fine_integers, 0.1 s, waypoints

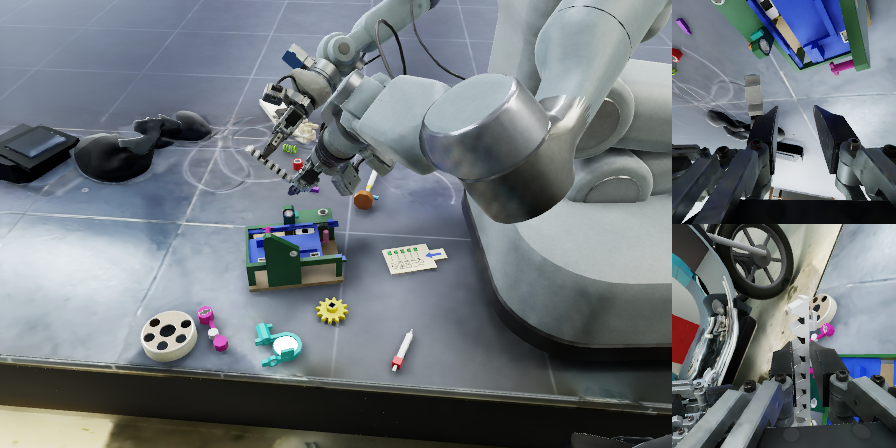R 498 -52 267, 52 75 -40, 36 -62 -70, 14. L 434 26 247, 45 -41 -79, 45 87 -19, 28. Camera 368 863 873, -1 -76 -65, -100 2 0
49752,-5202,26740,-20836,-1051,-8267,1433,43402,2621,24681,5179,24881,-4315,2814

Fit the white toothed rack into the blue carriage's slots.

50713,-3267,26406,-20409,-818,-8366,0,43431,2635,24611,5144,24908,-4323,2840
